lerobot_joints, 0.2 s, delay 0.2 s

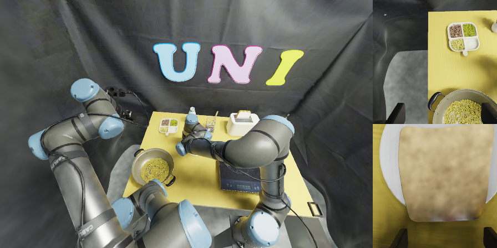R joints -42 -117 -105 -42 93 129, 499 63 36, 1 8 -100, -99 -15 -2, 87. L joints -46 -54 -111 -85 72 41, 375 365 420, 47 -1 -88, -2 -100 0, 88. Camera -119 25 962, 67 4 -74, 9 -100 2
{"right_j1.pos": -42.5, "right_j2.pos": -117.4, "right_j3.pos": -104.9, "right_j4.pos": -42.3, "right_j5.pos": 93.3, "right_j6.pos": 128.6, "right_grip.pos": 100, "left_j1.pos": -46.4, "left_j2.pos": -54.1, "left_j3.pos": -111.0, "left_j4.pos": -84.7, "left_j5.pos": 72.3, "left_j6.pos": 41.2, "left_grip.pos": 100}

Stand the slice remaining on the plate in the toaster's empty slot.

{"right_j1.pos": -42.5, "right_j2.pos": -118.8, "right_j3.pos": -105.1, "right_j4.pos": -41.1, "right_j5.pos": 93.4, "right_j6.pos": 128.3, "right_grip.pos": 100, "left_j1.pos": -46.4, "left_j2.pos": -54.1, "left_j3.pos": -111.0, "left_j4.pos": -84.7, "left_j5.pos": 72.3, "left_j6.pos": 41.2, "left_grip.pos": 100}
